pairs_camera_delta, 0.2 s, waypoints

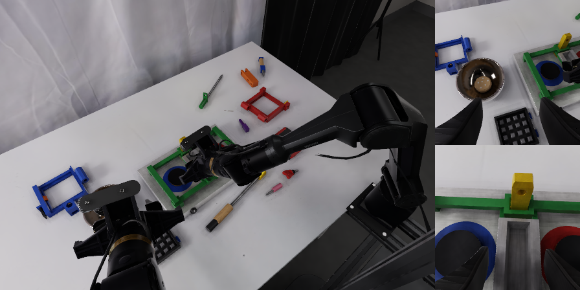R -53 46 765, -44 2 90, 77 -50 39, 54. L -153 119 499, -29 -17 94, 93 -28 24, 55. Camera 697, 0 -61 -79

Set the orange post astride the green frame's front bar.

R: position x=+17 y=-27 z=-4 rotation rx=-0.2 ry=+3.0 rz=+0.5 grip=-1 | L: position x=+0 y=+0 z=+0 rotation rx=-0.1 ry=-0.1 rz=+0.0 grip=-1
